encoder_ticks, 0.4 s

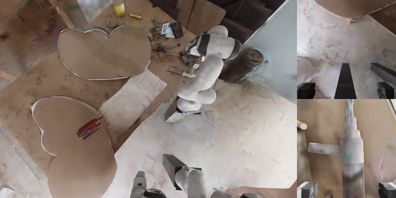R joints -99 20 -2 -141 -1 162 99, -93 -779 62, -2 -2 -100, -44 90 -1, 76. L joints 0 -38 0 -158 -1 120 45, 331 302 305, -1 -1 -100, 0 -100 1, 78. Camera 304 2 1289, 2 -25 -97, -100 -7 0
923,2278,2029,448,2039,3893,3173,76,2051,1621,2044,252,2037,3408,2562,78

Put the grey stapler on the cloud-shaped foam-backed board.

936,2317,2029,446,2038,3936,3185,76,2051,1621,2044,252,2037,3408,2562,78
